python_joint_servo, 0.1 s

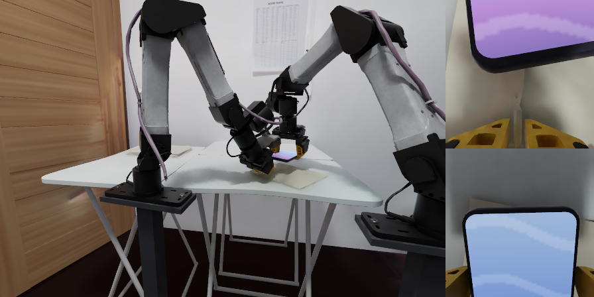R joints 36 121 93 -57 10 58, 361 -47 59, 18 -7 -98, -39 -92 -1, 71. L joints -49 94 32 11 -10 -12, 258 24 18, 55 -35 -76, -55 -83 -1, 8. Camera -387 -21 221, 94 27 -20, 28 -96 0
right.servo_j([0.620, 2.104, 1.629, -0.990, 0.167, 1.016])
right.gripper.move(0.071)
left.servo_j([-0.861, 1.644, 0.560, 0.197, -0.174, -0.204])
left.gripper.move(0.008)

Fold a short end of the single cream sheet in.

right.servo_j([0.661, 2.235, 1.803, -1.017, 0.137, 0.738])
right.gripper.move(0.058)
left.gripper.move(0.000)
